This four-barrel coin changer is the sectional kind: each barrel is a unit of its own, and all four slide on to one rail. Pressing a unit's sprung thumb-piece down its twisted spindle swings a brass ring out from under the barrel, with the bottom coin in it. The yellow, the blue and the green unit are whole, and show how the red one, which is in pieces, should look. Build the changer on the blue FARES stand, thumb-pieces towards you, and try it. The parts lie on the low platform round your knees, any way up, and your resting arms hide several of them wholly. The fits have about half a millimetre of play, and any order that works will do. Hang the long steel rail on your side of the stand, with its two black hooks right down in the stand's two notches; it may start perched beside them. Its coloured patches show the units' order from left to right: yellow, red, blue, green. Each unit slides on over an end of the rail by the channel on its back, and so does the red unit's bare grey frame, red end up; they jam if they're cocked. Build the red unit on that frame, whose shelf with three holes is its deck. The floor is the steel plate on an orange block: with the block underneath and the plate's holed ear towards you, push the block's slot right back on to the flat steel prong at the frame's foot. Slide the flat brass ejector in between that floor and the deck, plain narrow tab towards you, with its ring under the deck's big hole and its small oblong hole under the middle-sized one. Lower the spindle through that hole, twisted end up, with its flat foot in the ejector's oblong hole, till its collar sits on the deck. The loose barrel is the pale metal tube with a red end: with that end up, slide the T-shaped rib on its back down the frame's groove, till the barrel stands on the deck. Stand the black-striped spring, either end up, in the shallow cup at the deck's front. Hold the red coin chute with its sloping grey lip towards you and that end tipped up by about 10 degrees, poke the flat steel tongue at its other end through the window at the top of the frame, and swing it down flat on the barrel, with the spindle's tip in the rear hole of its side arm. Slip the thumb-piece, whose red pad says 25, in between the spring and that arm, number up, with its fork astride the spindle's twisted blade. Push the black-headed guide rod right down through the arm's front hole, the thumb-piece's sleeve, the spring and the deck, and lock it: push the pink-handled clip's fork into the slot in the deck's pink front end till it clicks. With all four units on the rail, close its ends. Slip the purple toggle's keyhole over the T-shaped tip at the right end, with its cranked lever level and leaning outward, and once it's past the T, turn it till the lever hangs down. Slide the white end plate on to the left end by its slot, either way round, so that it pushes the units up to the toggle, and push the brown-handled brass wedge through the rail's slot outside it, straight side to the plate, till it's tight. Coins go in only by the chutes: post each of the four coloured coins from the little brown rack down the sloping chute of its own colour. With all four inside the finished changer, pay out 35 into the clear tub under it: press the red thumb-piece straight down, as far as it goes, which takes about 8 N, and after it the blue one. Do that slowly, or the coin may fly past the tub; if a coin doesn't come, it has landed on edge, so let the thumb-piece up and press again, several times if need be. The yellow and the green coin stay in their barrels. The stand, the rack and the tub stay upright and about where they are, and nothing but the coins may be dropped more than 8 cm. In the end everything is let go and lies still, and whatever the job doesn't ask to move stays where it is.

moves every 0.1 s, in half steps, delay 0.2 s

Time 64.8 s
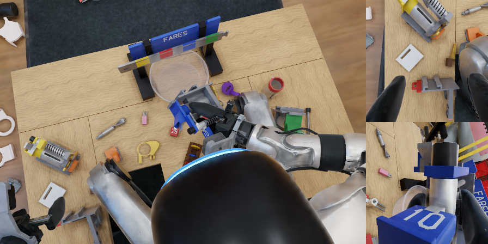C577 R504646291416530545503420560030e584615262 L427651241494586550597493523071e455618189

R489468511509500510490
R489468511509502510490
R489468511509502510490
R489468511509502510490
